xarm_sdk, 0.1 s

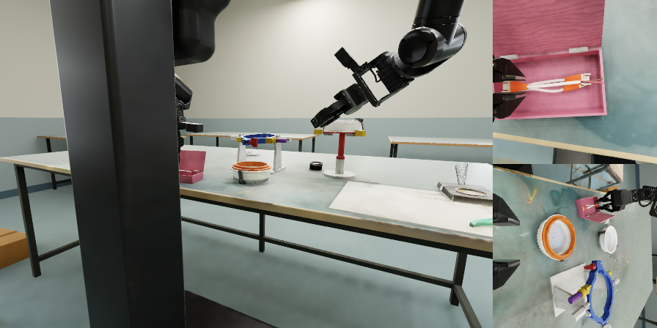R 270 -293 205, 14 81 -57, 99 -17 0, 39. L 173 210 38, 0 1 -100, -99 -10 0, 13. Camera -479 -451 212, 87 47 -18, 47 -88 0
right.set_servo_cartesian([270.3, -293.3, 204.6, -179.7, -54.9, 79.9])
right.set_gripper_position(312)
left.set_servo_cartesian([172.9, 210.1, 38.2, -180.0, 0.3, -84.1])
left.set_gripper_position(100)

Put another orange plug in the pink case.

right.set_servo_cartesian([270.3, -293.2, 204.7, -179.5, -54.9, 79.7])
right.set_gripper_position(316)
left.set_servo_cartesian([171.4, 210.5, 33.6, -180.3, 0.1, -83.7])
left.set_gripper_position(0)
